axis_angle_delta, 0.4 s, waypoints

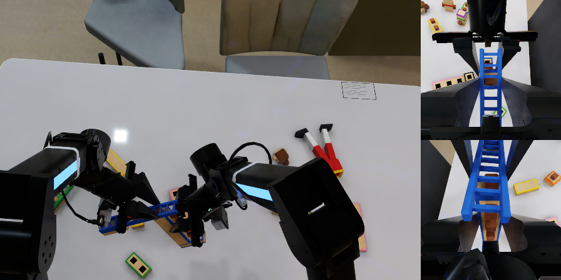R 300 55 149, -17 63 -76, 98 3 -19, 31. L 310 89 213, -19 -69 -70, -97 2 23, 31. Camera 6 -11 1023, 50 -2 -86, -4 -100 1

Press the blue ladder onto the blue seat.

right position: -0.4 0.2 0.1; rotation: 0.62 0.56 0.55 1.3; gripper: 0.0
left position: -0.3 0.3 -0.1; rotation: 0.78 -0.48 0.41 3.2; gripper: 0.0
